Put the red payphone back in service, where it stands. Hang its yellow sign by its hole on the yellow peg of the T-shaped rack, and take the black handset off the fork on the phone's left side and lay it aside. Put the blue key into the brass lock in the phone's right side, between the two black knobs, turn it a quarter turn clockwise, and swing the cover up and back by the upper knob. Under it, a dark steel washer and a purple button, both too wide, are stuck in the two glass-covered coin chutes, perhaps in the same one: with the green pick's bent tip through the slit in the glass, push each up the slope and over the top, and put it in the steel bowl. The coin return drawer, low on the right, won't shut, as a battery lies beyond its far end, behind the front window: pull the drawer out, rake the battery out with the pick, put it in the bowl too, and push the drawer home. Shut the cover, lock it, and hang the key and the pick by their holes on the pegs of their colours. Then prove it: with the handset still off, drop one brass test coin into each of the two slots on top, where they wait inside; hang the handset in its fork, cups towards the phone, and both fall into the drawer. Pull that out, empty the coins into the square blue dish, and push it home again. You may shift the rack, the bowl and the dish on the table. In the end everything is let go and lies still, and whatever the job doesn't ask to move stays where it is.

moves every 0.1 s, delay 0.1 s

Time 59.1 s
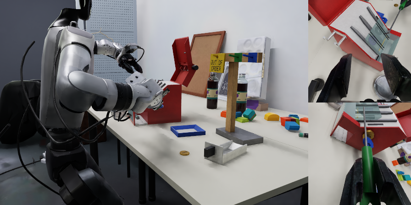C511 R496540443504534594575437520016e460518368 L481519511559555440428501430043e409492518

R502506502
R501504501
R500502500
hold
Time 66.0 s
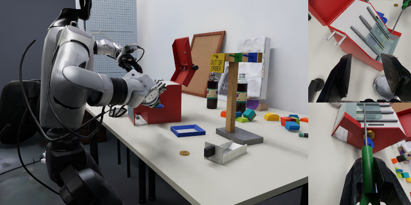C511 R494538442507537592575437520016e458515366 L481519511559555440428501430043e409492518

R505507501
R504505501
R504505501
R505506502
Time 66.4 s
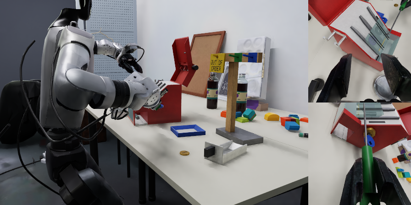C511 R496540443507538592575437520016e459516367 L481519511559555440428501430043e409492518

R505505501
R502503500
hold
hold
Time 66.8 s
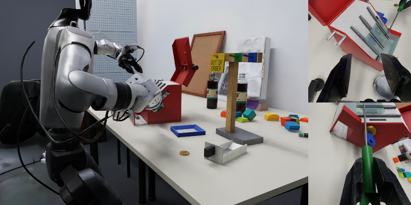C511 R497542443507538592575437520016e460517367 L481519511559555440428501430043e409492518

hold
R502499501499501500490
R504497502498502500490
R507495502
R509493502
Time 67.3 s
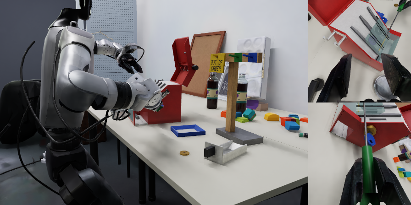C511 R497542444508538592575437520016e460517367 L481519511559555440428501430043e409492518

R512490503
R514487504
R516485505502502500490
R518484505504503500490
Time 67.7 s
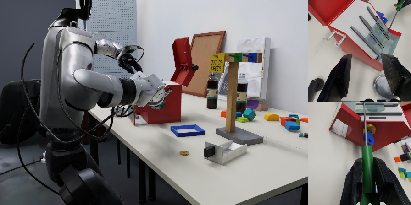C511 R499540444506542590575439524016e463517368 L481519511559555440428501430043e409492518

R517484505504503499490
R516484505503502499490
R515484505
R517483506503502499490
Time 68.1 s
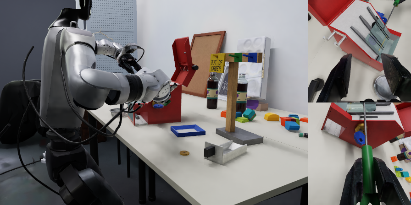C511 R503537445506542590575439524016e466516369 L481519511559555440428501430043e409492518

R513486504504503500490
R508490503504502500490
R507491503504502499490
R505493502503501499490
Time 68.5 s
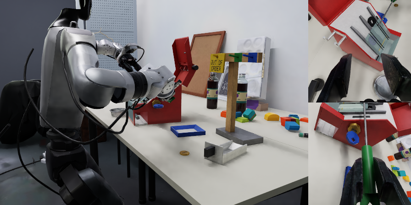C511 R506535446507541591576439522016e468516370 L481519511559555440428501430043e409492518

R503494501
R502495501
R502495501
R502495501
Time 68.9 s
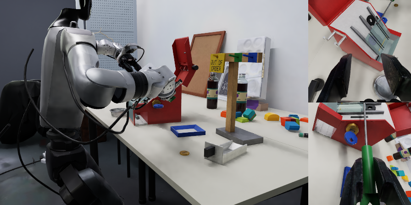C511 R506535446508540591576438521016e468516370 L481519511559555440428501430043e409492518

R502496501
R501498501
hold
R500503499
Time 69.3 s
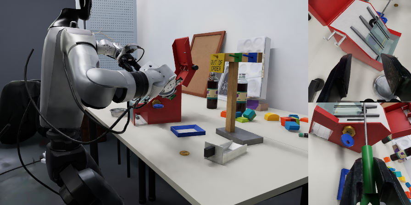C511 R507533447508538592575437519016e469516370 L481519511559555440428501430043e409492518

R500503499
R500503499
R500502499
hold
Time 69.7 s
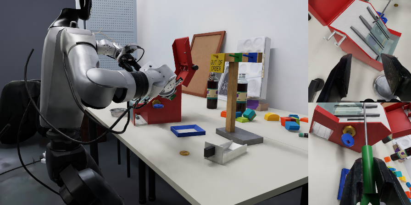C511 R507533447508538592576437519016e469516370 L481519511559555440428501430043e409492518

hold
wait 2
R498499498
R497498497
R496498497
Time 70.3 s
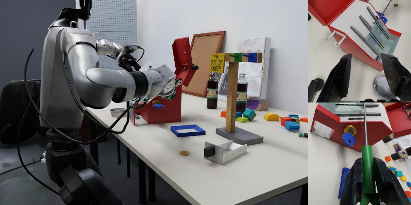C511 R507533446508539592576438520016e468516370 L481519511559555440428501430043e409492518

R495499498
R495501499
R495502499
R495503499
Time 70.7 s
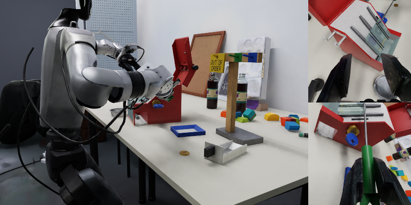C511 R505534445508539592576438520016e467516369 L481519511559555440428501430043e409492518

R495503499
R497501500
hold
R499498501
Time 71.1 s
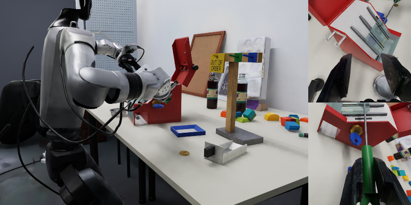C511 R503535445508540591576438520016e465516369 L481519511559555440428501430043e409492518

hold
R496502500
R493506498
R490508498
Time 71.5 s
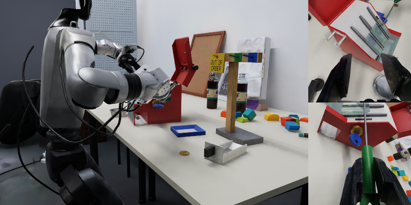C511 R503536445509539592576438519016e465516368 L481519511559555440428501430043e409492518

R489507498
R490507499
R490506499
R492505499
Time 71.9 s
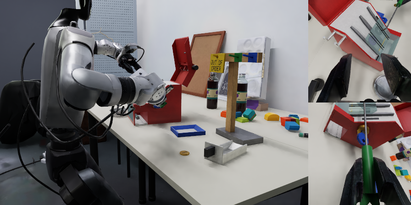C511 R500538444509539592576438519016e462516367 L481519511559555440428501430043e409492518

R493506500
R494507500
R495507500
R497508500
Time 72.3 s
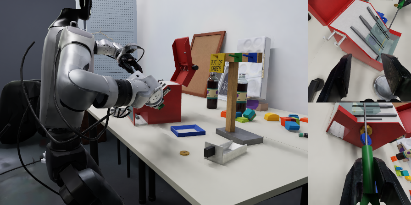C511 R498540444509538592575437519016e460517367 L481519511559555440428501430043e409492518

R500508501
R500506501
R499503501
R498502501
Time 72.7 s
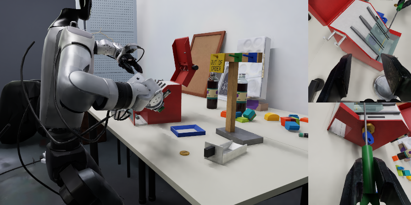C511 R498542443509539592575437519016e460518368 L481519511559555440428501430043e409492518

R498502501
R498502501
R498501501
hold
hold
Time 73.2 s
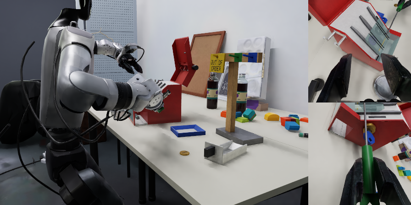C511 R498542444509539592575437519016e460518368 L481519511559555440428501430043e409492518

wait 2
R501499501
R503498501
R504498501
R504498501
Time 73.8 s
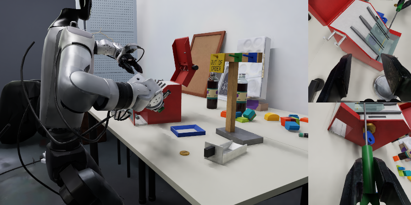C511 R498542444509539592575437520016e460518368 L481519511559555440428501430043e409492518

R505497501
R506496502
R507494502
R508493502
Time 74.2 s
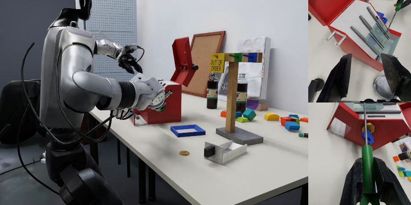C511 R499542444507540591575438521016e462518368 L481519511559555440428501430043e409492518

R508492502
R510491503
R510491503502502499490
R511490503502502499490
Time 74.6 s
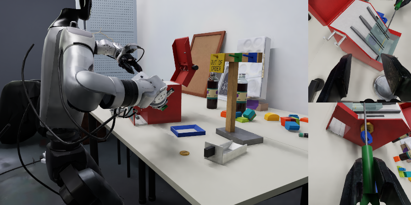C511 R500541444506541591575439523016e463518369 L481519511559555440428501430043e409492518

R511489503503503499490
R512489503503503499490
R509491502503502499490
R508492502503502499490
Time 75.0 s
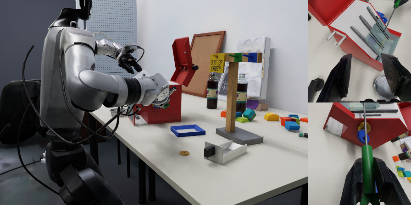C511 R502540445506542591576439523016e465517369 L481519511559555440428501430043e409492518

R505494502502502499490
R503496501
R503496501
R503496501
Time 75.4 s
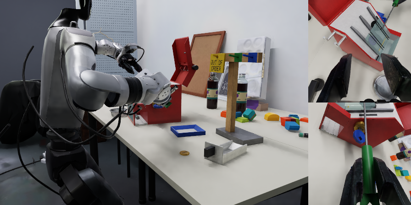C511 R503539445508541591576438521016e465517370 L481519511559555440428501430043e409492518

R503496501
R503496501
R503496501
R502496501
R504496501
R505497501
R506498500
R507499500
R505500500
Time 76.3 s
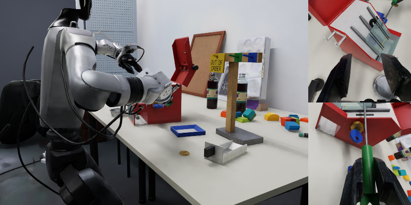C511 R504538446509540591575437520016e466517370 L481519511559555440428501430043e409492518

R505500500
R505499500
R506499500
R508497500
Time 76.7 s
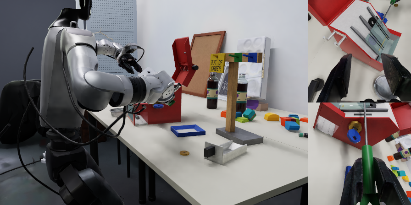C511 R506537446508540592575437521016e467518371 L481519511559555440428501430043e409492518

R509496501
R510494501
R508495501
R506497500
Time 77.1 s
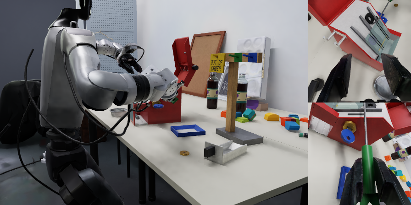C511 R509535447509538592575437519016e469517372 L481519511559555440428501430043e409492518

R507498499
R505500498
R503501498
R501502498
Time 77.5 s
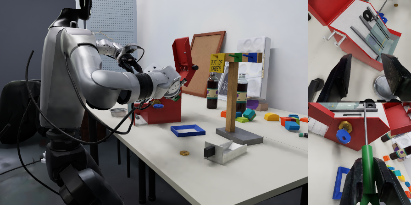C511 R510534447509538592575437519016e471517372 L481519511559555440428501430043e409492518

R501502498
R501502498
R501502498
R501502498
R501502498
R501501499
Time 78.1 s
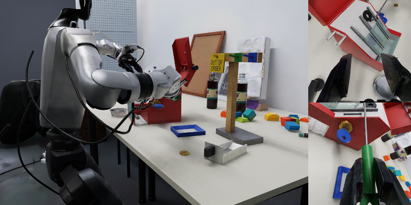C511 R510534447509539592575437519016e471517372 L481519511559555440428501430043e409492518

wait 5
R503499500
R506496501
R508494502
R510493502
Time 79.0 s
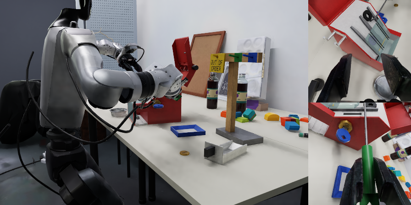C511 R511534447508540591575437521016e471517373 L481519511559555440428501430043e409492518

R510492502
R509492502
R509492503
R509492503
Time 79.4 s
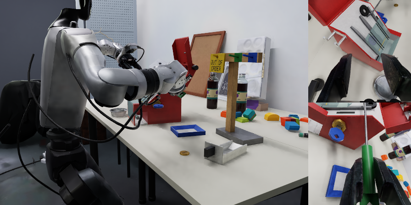C511 R514531448508540591575438521016e474516374 L481519511559555440428501430043e409492518

R509493503
R507495503
R506496502
R507497502
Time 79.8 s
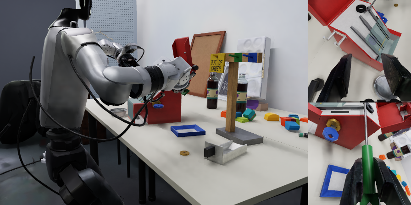C511 R517529449508541591575438521016e477516376 L481519511559555440428501430043e409492518

R508497503
R507497503
R502498503
R499498503
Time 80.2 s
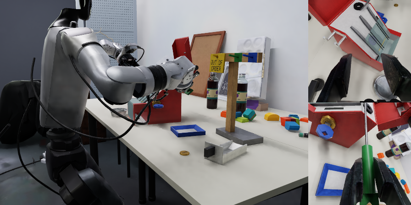C511 R520529449509541591576438520016e478516377 L481519511559555440428501430043e409492518

R498498503
R498498502
R498498502
R498497502
R499498502
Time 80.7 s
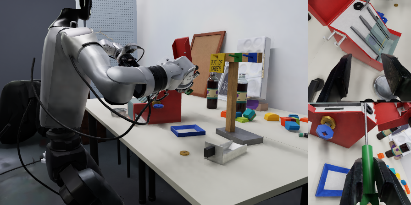C511 R520529449509540591576438520016e478516377 L481519511559555440428501430043e409492518

R499498501
hold
hold
hold
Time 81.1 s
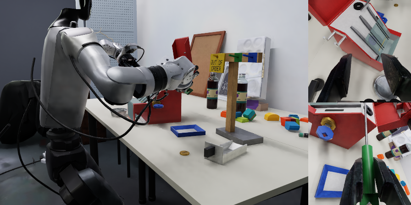C511 R519529449508540591576438520016e478515377 L481519511559555440428501430043e409492518

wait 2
R495492498
R490483497
R479479500497498499490
R471479505494497498490
R460496513488494496490
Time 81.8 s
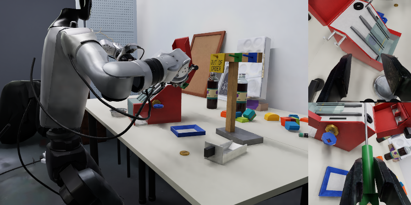C511 R515523449508542590574437523016e477512374 L481519511559555440428501430043e409492518

R453513519484492495490
R459528517484493496490
R469535512486496496490
R485526505491499498490
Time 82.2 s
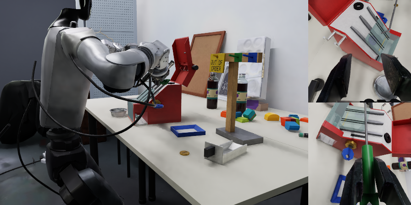C511 R500526455502555583567438540016e479508373 L481519511559555440428501430043e409492518

R494514502495500499490
R500506499
R501504499
R501503499
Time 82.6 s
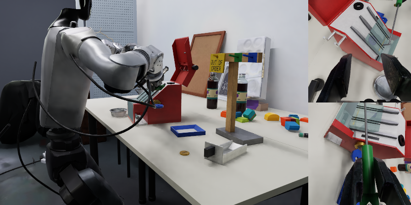C511 R497530457502560580566439544016e480509374 L481519511559555440428501430043e409492518

R501503499
R501503499
R501502499
hold
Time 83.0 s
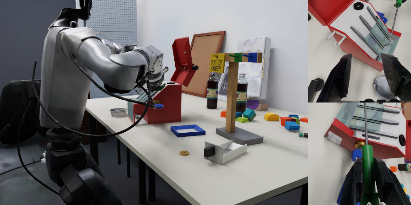C511 R497531456502560580566439544016e480509374 L481519511559555440428501430043e409492518

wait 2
R502501499
R503501499
R504502500
R504503501
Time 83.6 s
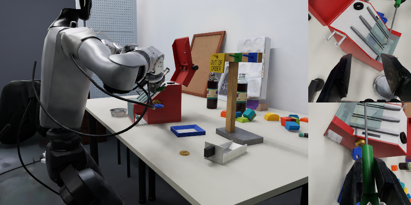C511 R498531456503561580566439544016e479509374 L481519511559555440428501430043e409492518

R504504501
R504504501
R503502501
hold
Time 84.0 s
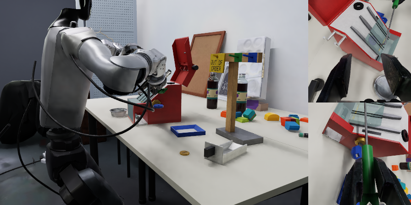C511 R499533456502560580567440544016e479510375 L481519511559555440428501430043e409492518

hold
hold
hold
R502501501
R504503501
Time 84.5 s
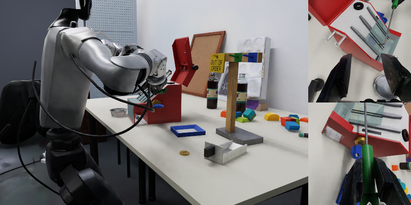C511 R499533456502560580566439544016e480510375 L481519511559555440428501430043e409492518

R505503502
R505503502
R505500502
R504498502
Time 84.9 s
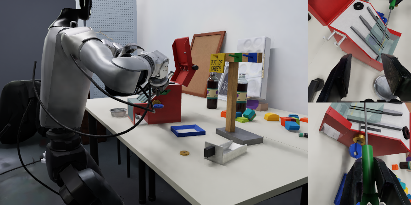C511 R501534457503561580566439544016e480511376 L481519511559555440428501430043e409492518

R505496502
R506496502
R507495502
R508495501
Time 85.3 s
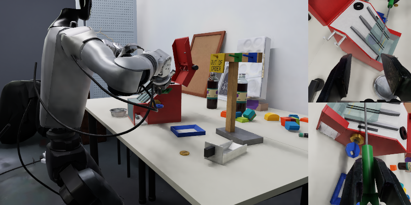C511 R503533458502561579565439545016e481511377 L481519511559555440428501430043e409492518

R508495501
R508494501
R509493502
R509493502
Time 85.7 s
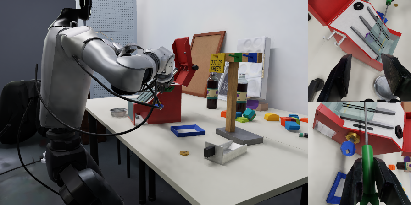C511 R505532458502561579565439545016e483510378 L481519511559555440428501430043e409492518

R506496501
R503498500
R502499500
R502499500
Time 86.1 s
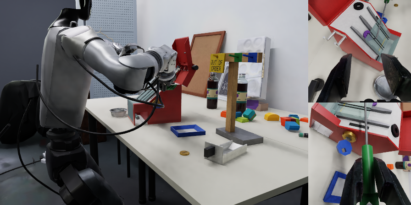C511 R506530459502561579565439545016e484510379 L481519511559555440428501430043e409492518

R501499500
R501498500
R501498500
R501498500
